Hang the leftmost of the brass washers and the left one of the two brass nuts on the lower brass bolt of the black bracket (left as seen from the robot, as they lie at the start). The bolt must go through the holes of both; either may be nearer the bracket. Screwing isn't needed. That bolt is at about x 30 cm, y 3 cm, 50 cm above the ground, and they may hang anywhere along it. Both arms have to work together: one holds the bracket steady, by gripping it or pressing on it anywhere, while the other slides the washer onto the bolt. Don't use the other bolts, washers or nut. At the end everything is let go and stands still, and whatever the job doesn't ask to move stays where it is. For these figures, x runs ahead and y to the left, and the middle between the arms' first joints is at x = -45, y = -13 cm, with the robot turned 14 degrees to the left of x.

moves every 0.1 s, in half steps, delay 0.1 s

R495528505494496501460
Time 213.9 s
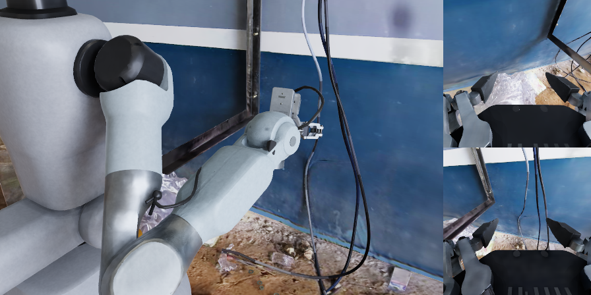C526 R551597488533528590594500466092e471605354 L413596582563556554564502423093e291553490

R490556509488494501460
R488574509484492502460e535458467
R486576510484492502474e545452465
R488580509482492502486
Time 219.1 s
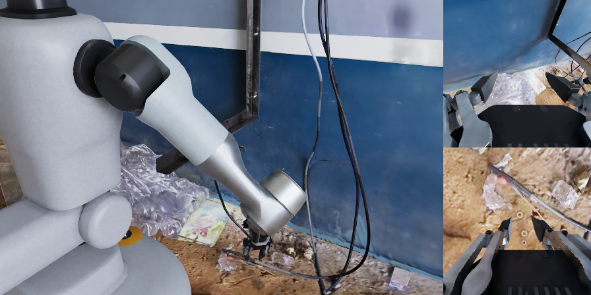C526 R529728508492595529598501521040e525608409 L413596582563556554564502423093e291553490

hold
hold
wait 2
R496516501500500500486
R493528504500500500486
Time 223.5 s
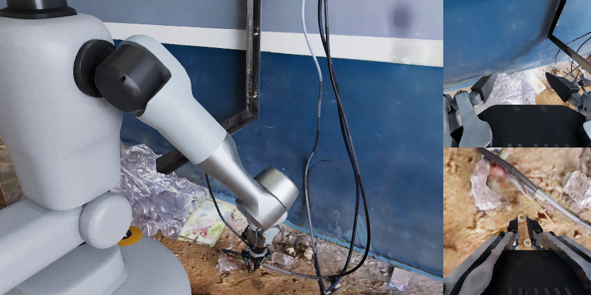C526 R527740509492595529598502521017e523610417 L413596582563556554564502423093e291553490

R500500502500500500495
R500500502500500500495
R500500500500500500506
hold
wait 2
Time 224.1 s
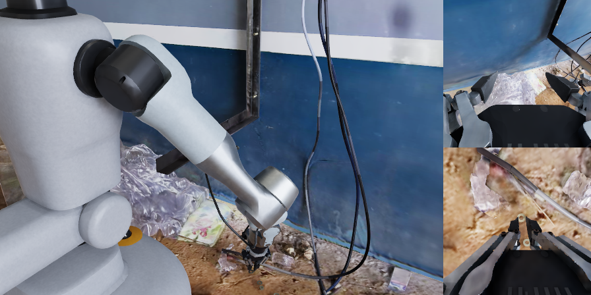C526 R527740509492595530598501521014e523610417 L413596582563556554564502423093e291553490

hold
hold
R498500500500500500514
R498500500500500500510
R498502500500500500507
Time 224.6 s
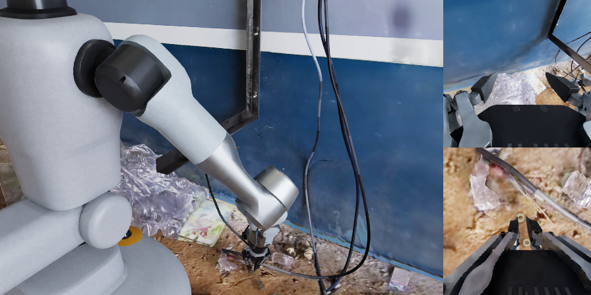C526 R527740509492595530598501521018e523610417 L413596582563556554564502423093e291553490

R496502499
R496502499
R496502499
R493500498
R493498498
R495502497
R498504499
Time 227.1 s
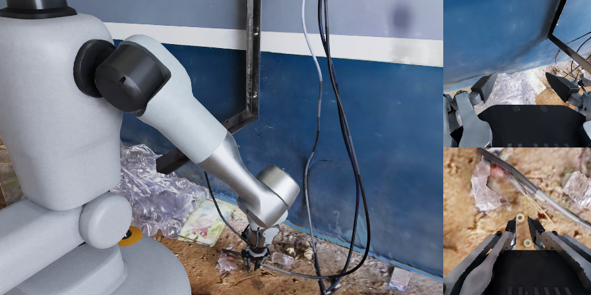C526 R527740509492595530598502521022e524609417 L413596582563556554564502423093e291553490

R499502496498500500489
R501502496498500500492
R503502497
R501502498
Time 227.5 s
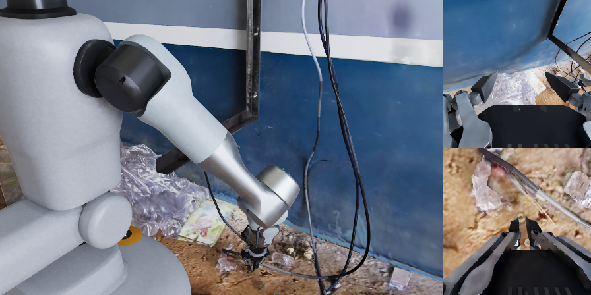C526 R526740509492595529598502521013e524609417 L413596582563556554564502423093e291553490

hold
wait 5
R501502498501500496511
R501502498502500493511
R496498499501500496508
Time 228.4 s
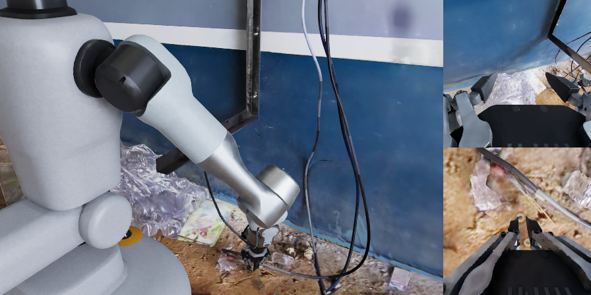C526 R527740509493595530598500521017e523609417 L413596582563556554564502423093e291553490

R489496498
R487498499
R491502498
R496502499
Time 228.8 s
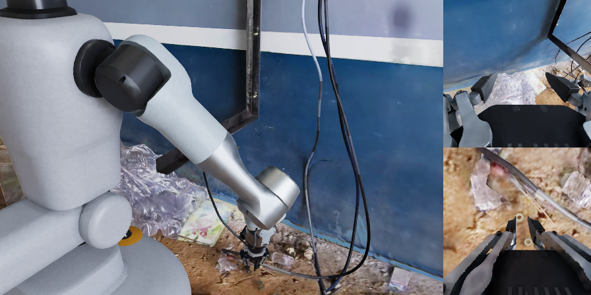C526 R527740509495595530598499521022e524609416 L413596582563556554564502423093e291553490

R496504501e508492506
R496504501e508492506
R496502499
R496502499
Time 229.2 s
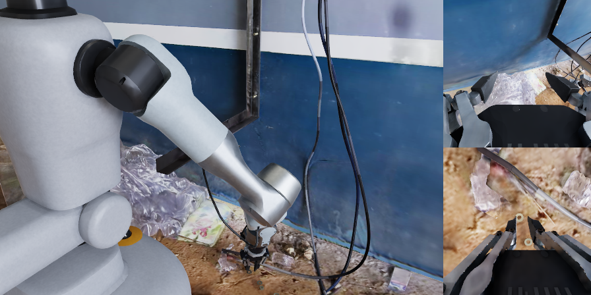C526 R527740509495595529598499520022e524609417 L413596582563556554564502423093e291553490

R496502499
R496502499
R496502499
R496502499
R496502499
R496502499
R496502499
R496502499
R496502499
R496502499
R495502497
R493502498
R493502498500498500489
R493502498500498500489
R495502497500500500492
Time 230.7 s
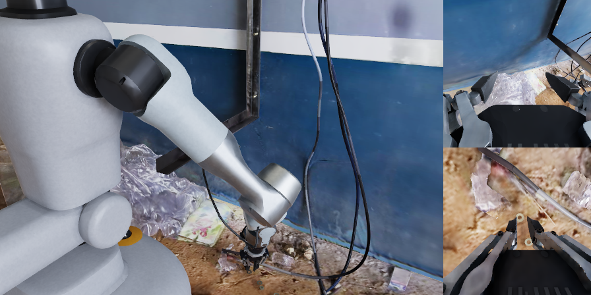C526 R526740509494595530598499521015e524609417 L413596582563556554564502423093e291553490

hold
hold
hold
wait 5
R500500498500500500511
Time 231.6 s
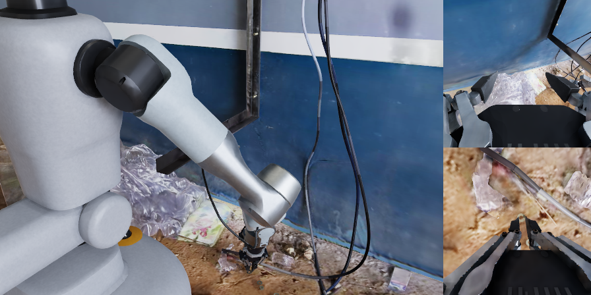C526 R526740509495595530598499521013e524609416 L413596582563556554564502423093e291553490

R500500498500500500511
R500500498500500502509
R496502499
R494502499
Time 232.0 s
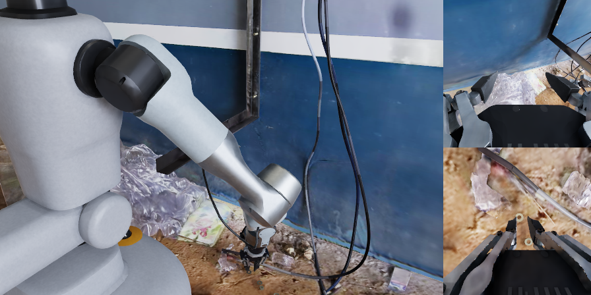C526 R526740509495595530598499521022e525608416 L413596582563556554564502423093e291553490

R496502499
R496502499
R494502499
R492502500
R494502499
R494502499
R494502499
R494502499
R494502499
R494502499
R494502499
R494502499
R494502499
R494502499
R494502499
R494502499
R494502499
R496498501
R500492500
R492492502
R489494505
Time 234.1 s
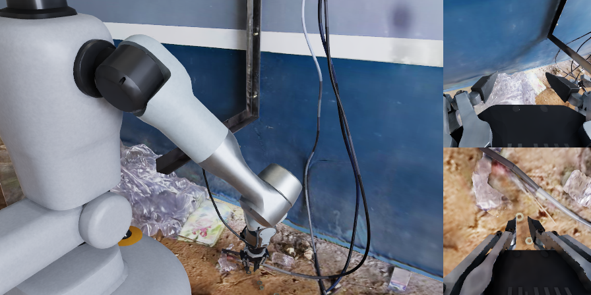C526 R526740508494595529598499521022e525608416 L413596582563556554564502423093e291553490

R488496509
R494496510
R498496511
R498494511
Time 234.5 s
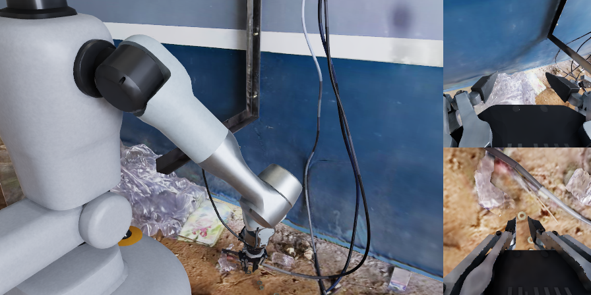C526 R525740507494596529598500521023e525608416 L413596582563556554564502423093e291553490

R498494511
R500494510
R500496510
R498496511
R498496509
R500496508
R500496508
R500496508
R500496508
R499496513
R499498515
R498500511
R501504504
R500502502
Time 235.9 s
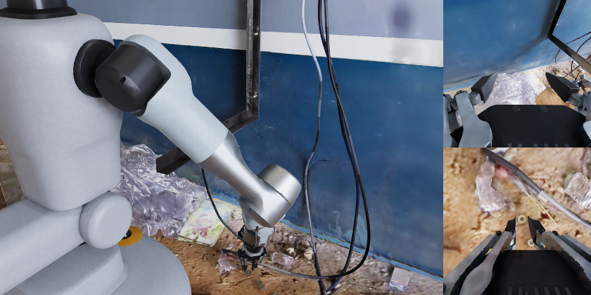C526 R525740509494595530598500521023e524609416 L413596582563556554564502423093e291553490

R500502502
hold
hold
hold
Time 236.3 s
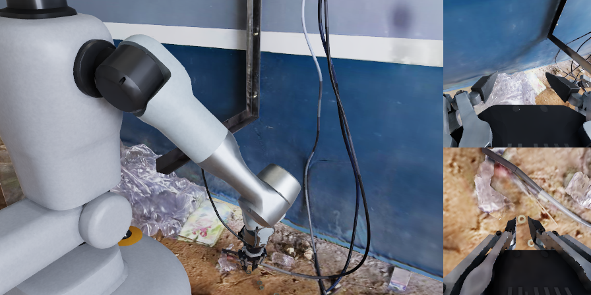C526 R525740509494595530598500521023e524609417 L413596582563556554564502423093e291553490

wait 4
R501500496
R500500492
R500502492
R501504494
R501504498
R501502496
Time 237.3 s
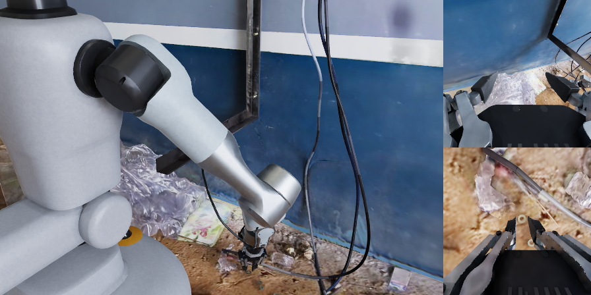C526 R525740509494595530598499521023e524609416 L413596582563556554564502423093e291553490

hold
hold
hold
hold
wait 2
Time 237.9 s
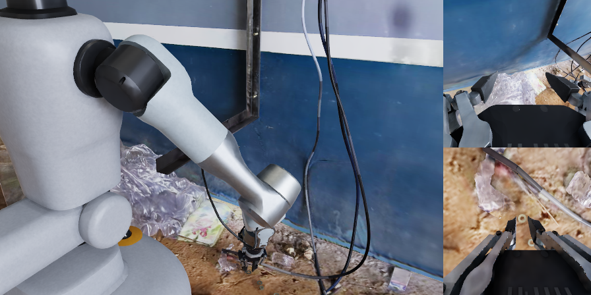C526 R525740508494595530598500521023e524609416 L413596582563556554564502423093e291553490

hold
R502502500500500498496
hold
R500502500500500500492
R498502499500500500494
hold
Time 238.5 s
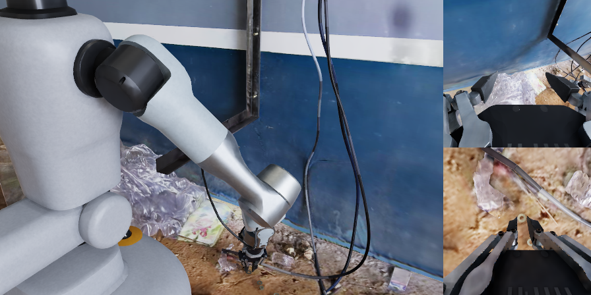C526 R525740508495595530598499521017e524609416 L413596582563556554564502423093e291553490

hold
hold
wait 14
R499478502 L509506487493500496482
R499454502 L517514475486502491482
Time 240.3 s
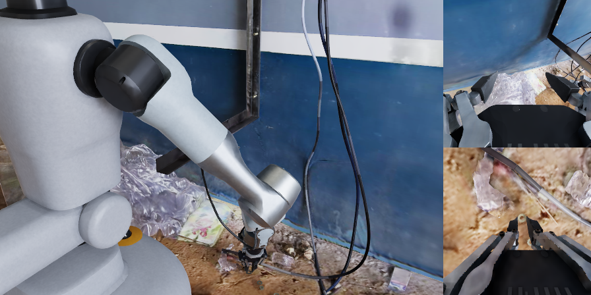C526 R524740508495595529598499521017e525608415 L414596581563557553564499424089e290553491

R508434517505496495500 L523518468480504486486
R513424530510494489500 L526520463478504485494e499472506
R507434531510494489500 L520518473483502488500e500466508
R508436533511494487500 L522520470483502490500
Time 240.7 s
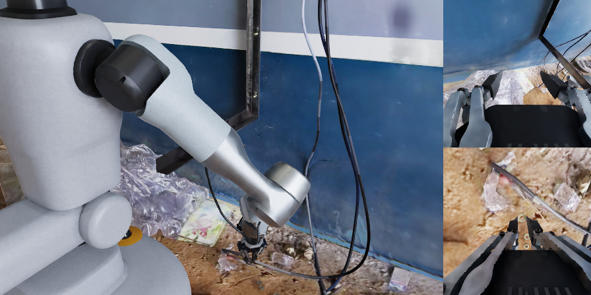C526 R525728510499594533597493524017e528604411 L419600574570557543562483423075e290550491

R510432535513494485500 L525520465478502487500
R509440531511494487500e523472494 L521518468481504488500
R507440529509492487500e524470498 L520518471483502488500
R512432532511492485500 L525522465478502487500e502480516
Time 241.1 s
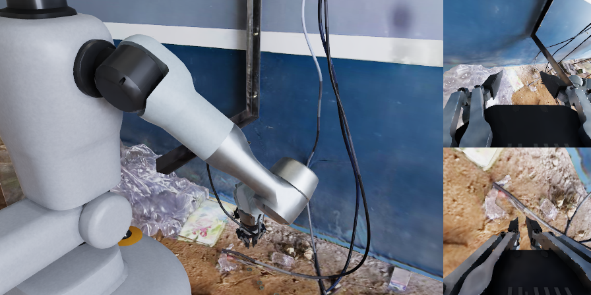C526 R527717516506592539594482527015e531600408 L424603568576555535558467426075e291548493

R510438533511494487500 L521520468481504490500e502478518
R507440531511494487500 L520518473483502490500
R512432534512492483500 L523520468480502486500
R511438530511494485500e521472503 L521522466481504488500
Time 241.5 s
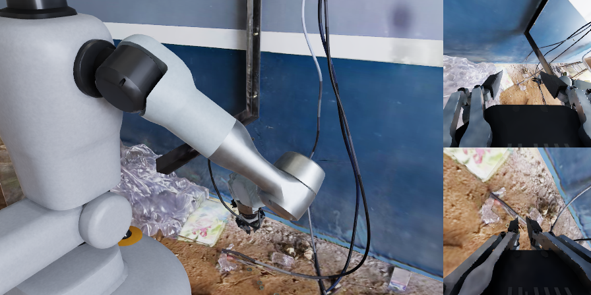C526 R528705521514587547590470530015e534597407 L429606561582552525553451430075e291546496

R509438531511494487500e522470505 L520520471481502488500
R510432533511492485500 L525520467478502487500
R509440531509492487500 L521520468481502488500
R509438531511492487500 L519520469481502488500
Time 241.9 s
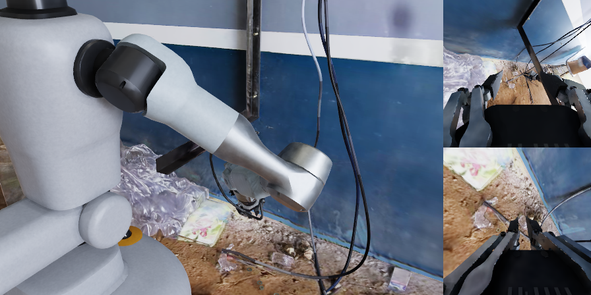C526 R529693528519582554586459532015e537592407 L433610554586547517547437437075e292545500

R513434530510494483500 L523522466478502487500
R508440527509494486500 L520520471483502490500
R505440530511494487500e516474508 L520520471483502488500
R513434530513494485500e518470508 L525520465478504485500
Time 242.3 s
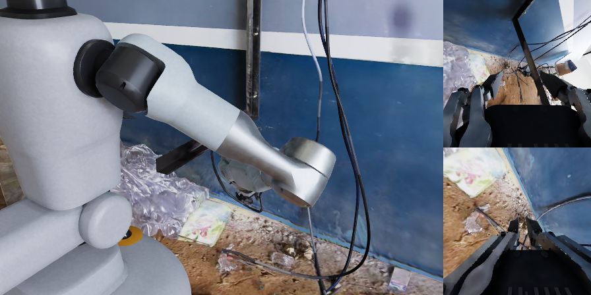C526 R531682532525576560579449532015e539590407 L438612548591540510539425446075e294544506

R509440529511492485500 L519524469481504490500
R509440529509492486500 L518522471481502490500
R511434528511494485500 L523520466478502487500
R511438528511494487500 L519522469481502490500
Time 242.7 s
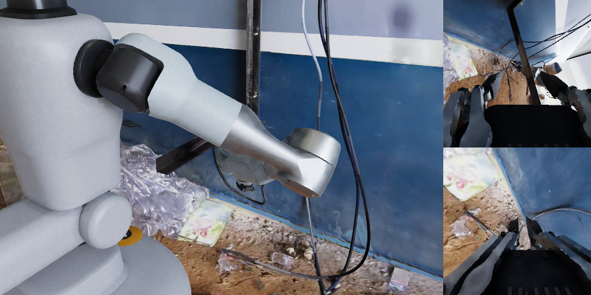C526 R532672537529570566573440533015e541586408 L442616542594533503531416455075e297544513

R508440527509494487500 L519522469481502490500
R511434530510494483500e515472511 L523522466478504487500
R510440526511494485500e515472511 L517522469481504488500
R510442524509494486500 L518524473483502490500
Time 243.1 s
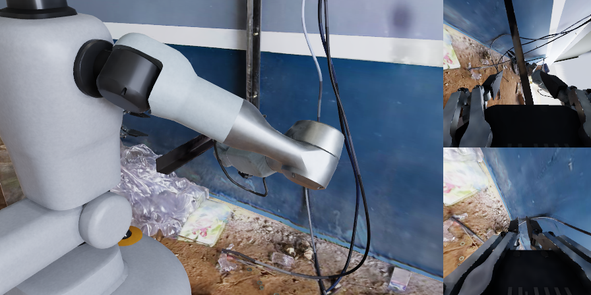C526 R533658544532561573564429531015e543582409 L447619534597523496521407469075e304546525

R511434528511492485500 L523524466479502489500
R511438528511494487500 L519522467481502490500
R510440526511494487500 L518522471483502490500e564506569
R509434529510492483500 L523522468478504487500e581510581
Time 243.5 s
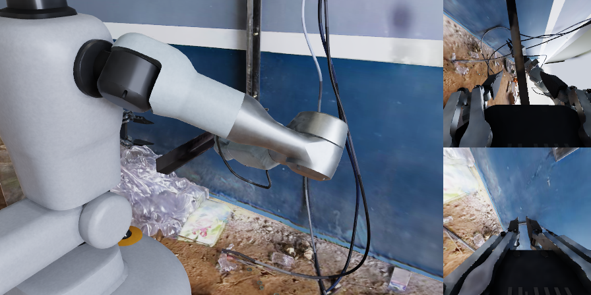C526 R534647549534552578555421528015e545579411 L452622528599513493512402482075e314549536

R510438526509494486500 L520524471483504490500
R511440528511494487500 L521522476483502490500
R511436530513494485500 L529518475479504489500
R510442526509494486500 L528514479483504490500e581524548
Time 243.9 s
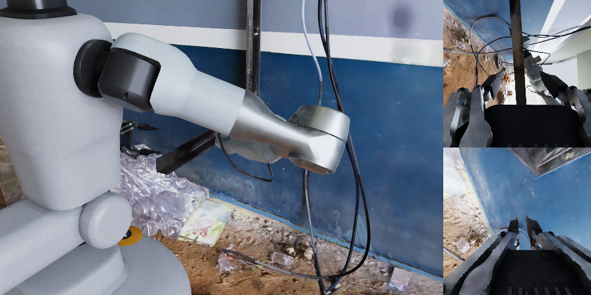C526 R535637554535544583546415525015e546576412 L456625523599504489504400495075e326552547

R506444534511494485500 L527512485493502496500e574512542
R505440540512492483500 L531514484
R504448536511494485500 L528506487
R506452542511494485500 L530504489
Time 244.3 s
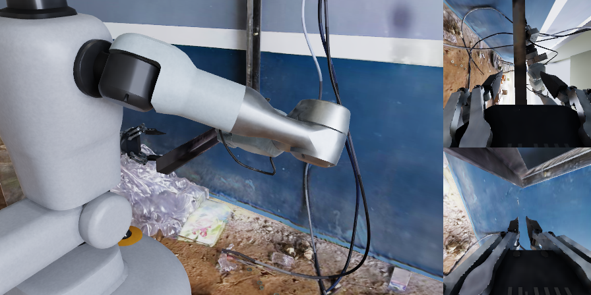C526 R536626560535533588535409521015e546575415 L463627520599500488500400500075e339555554

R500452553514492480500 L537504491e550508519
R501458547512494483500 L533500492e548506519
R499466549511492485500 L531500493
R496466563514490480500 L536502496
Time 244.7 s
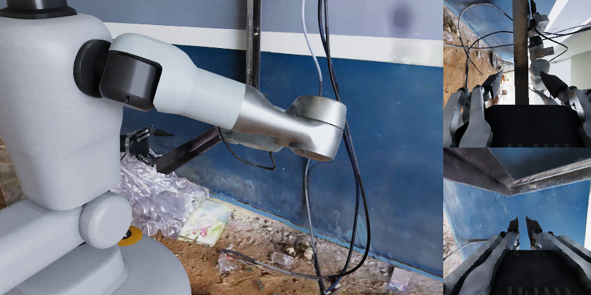C526 R534617571532521592522403514015e546575422 L470628518599500488500400500075e347557558

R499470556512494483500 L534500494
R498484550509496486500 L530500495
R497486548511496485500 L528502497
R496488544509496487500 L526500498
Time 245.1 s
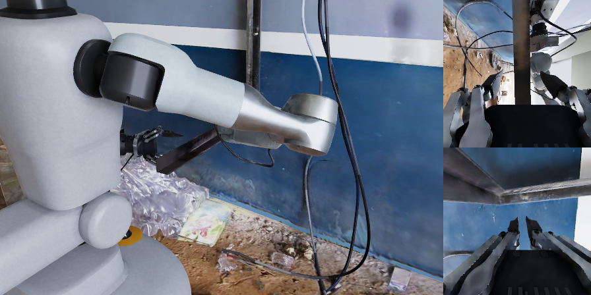C526 R532613580530510595511401507015e545576429 L476628517599500488500400500075e352559559

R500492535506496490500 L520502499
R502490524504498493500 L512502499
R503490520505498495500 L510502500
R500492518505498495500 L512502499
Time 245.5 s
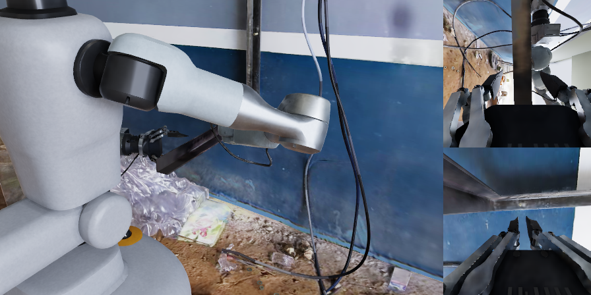C526 R530612587527504596504400503015e543578435 L479628516599500488500400500075e355560560

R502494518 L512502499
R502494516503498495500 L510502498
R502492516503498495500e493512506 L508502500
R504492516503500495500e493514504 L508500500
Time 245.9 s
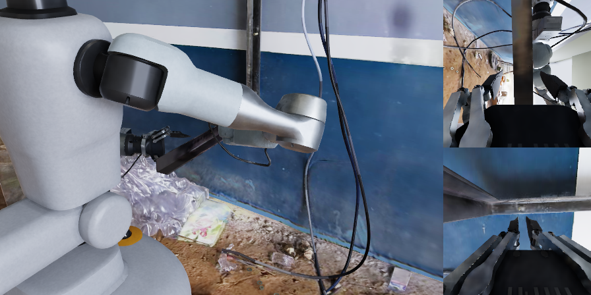C526 R530612590526501597501400501015e542579437 L481628516599500488500400500075e356561560

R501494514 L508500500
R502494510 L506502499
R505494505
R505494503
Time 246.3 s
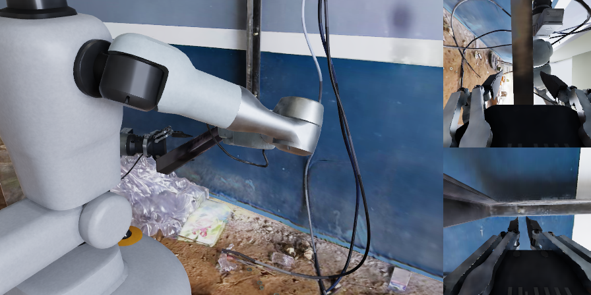C526 R529612592526501597500400501015e541581438 L482628516599500488500400500075e357561560

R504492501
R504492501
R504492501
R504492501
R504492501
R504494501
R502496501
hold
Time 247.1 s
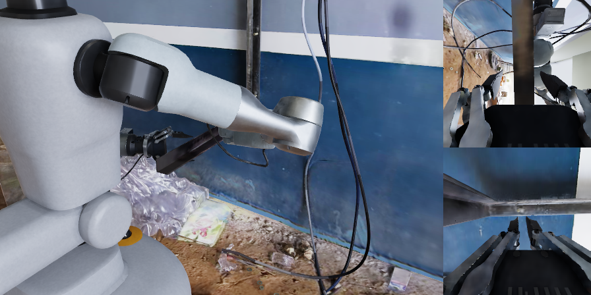C526 R530611592526500597500400500015e541581438 L482628516599500488500400500075e357561560

hold
R510498473497502505514
R518498446493506512514
R523502431488508517511
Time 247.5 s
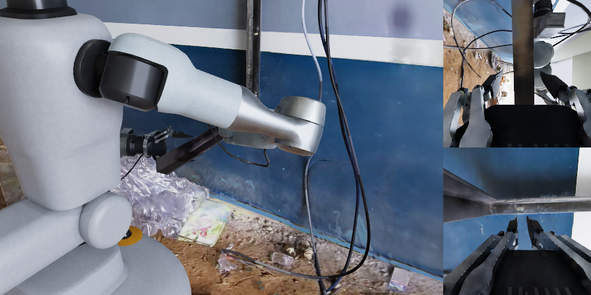C526 R531611589527503596503400502021e542580435 L482628516599500488500400500075e357561560

R512508431486508520500
R512508429488508519500e509494434
R504504458495504512500e502502456
R504514458493506512500
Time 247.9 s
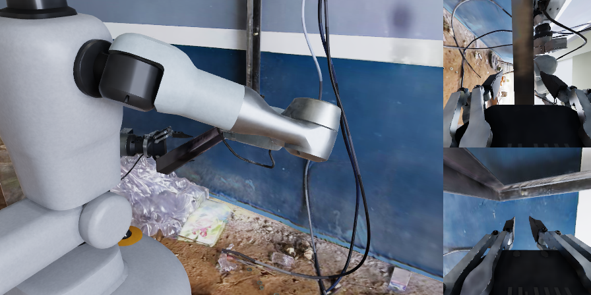C526 R536613575532515594516402510029e545577422 L482628516599500488500400500075e357561560

R507528445488508517500
R509534436486508520500
R505540441486508520500
R502546446485510522500
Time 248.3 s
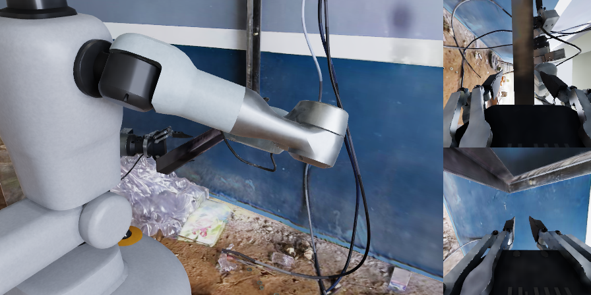C526 R537620564534528590530406518029e546576415 L482628516599500488500400500075e357561560

R500542457488508517500
R499544461490508517500
R497558460486510520500
R497560460486510520500
